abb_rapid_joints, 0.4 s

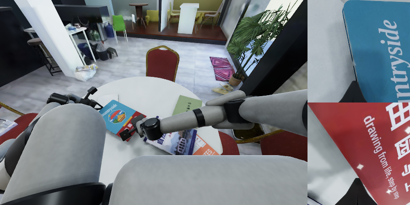R joints -47 7 -94 -101 -27 59 -37, 389 145 42, 38 24 -90, 73 52 44, 0. L joints -4 55 7 -89 18 33 -69, 522 400 65, 37 -56 -74, -62 -74 25, 0. Torso joints 580. Base. Camera 64 60 590, 69 0 -72, 0 -100 0
T_ROB_R: MoveAbsJ [-47.3,7.5,-94.2,-101.4,-26.8,59.4,-37.1], vmax, fine, tool0;
T_ROB_R: g_MoveTo 0.0;
T_ROB_L: MoveAbsJ [-4.3,54.7,7.4,-88.6,17.7,33.3,-69.2], vmax, fine, tool0;
T_ROB_L: g_MoveTo 0.0;
Set_torso [579.7];
Set_base [0.0,0.0,0.0];

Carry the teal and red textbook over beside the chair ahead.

T_ROB_R: MoveAbsJ [-50.8,17.3,-90.7,-100.9,-26.7,44.9,-36.7], vmax, fine, tool0;
T_ROB_L: MoveAbsJ [-6.9,48.4,4.3,-90.2,16.4,39.5,-62.1], vmax, fine, tool0;
